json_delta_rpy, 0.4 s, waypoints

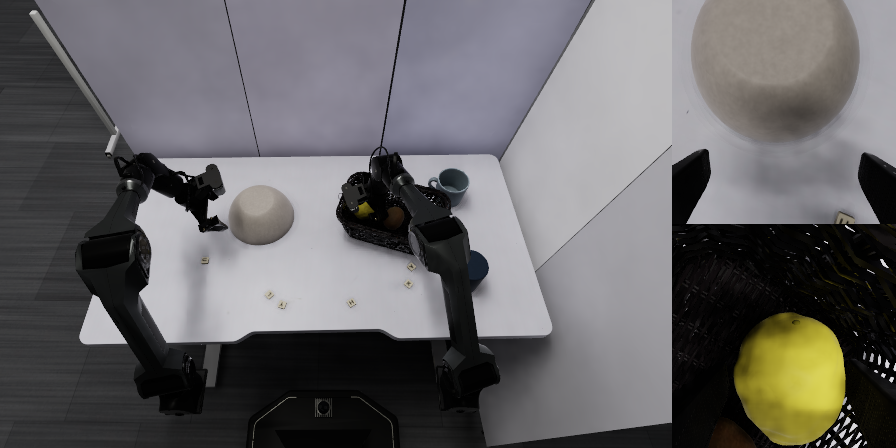R 479 -129 37, 12 15 -98, 94 30 16, 76. L 423 279 107, 18 -38 -91, -93 -37 -3, 99. Camera -142 -29 946, 53 -1 -85, -1 -100 0

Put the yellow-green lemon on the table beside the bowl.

{"right": {"position": {"x": 1.8, "y": 1.2, "z": -4.6}, "rotation": {"roll": -0.3, "pitch": -0.5, "yaw": 0.0}, "grip": 0.54}, "left": {"position": {"x": -0.1, "y": -0.2, "z": -0.1}, "grip": 1.00}}
